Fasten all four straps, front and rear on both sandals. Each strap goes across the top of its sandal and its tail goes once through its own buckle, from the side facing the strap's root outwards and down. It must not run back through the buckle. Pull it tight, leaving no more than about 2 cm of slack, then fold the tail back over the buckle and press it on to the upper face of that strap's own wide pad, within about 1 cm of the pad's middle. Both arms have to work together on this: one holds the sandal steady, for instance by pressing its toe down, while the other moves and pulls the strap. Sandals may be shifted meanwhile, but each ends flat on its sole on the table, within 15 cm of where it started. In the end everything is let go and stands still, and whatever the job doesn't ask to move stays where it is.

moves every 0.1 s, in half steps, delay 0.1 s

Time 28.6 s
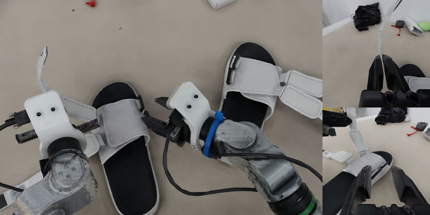C563 R497644325419534548552503585036e558639267 L455636324462530587592503539003e448637252

L503498508488506543497
L503498508486506543497
L501498508486506543497
L499498506486506543497
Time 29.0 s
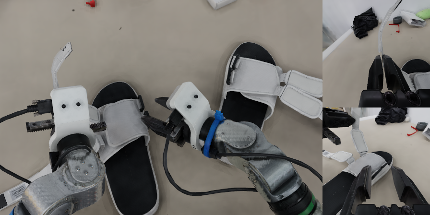C563 R497644325419534548552503585036e558639267 L458634326462527588591529530003e447633256

L499498506488506543497
L499500506488508543497
L497500506488508543497
L495500506488508541497
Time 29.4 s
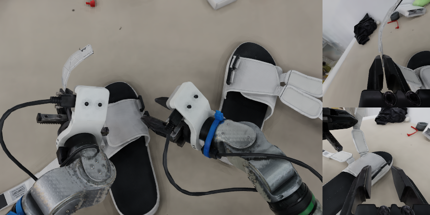C563 R497644325419534548552503585036e558639267 L461634327462524589582554520003e447629260

L495500506488510541498
L493502505488510541498
L493502505490510541498
L493502505490512539498
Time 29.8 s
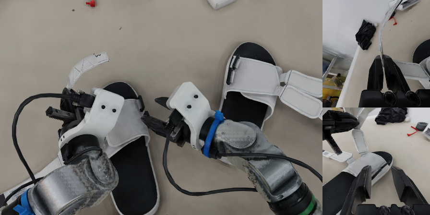C563 R497644325419534548552503585036e558639267 L462634328465522591567574508003e446626262

L494500503490512539498
L496498504490512539498
L497498506490512539498
L497498506490512539498
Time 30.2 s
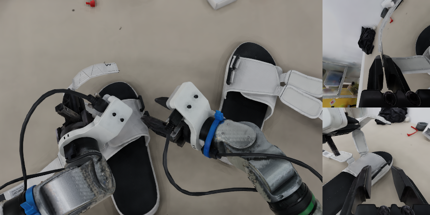C563 R497644325419534548552503585036e558639267 L464636328469521593547588496003e445621264

L495498506492512539498
L492496503496506526498
L489494505501500512498
L491490505
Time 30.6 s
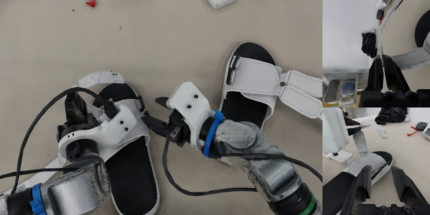C563 R497644325419534548552503585036e558639267 L465637328473521594527595487003e445617265

L491488507
L491486507504496498498
L491486507504496498498
L491486507504496498498
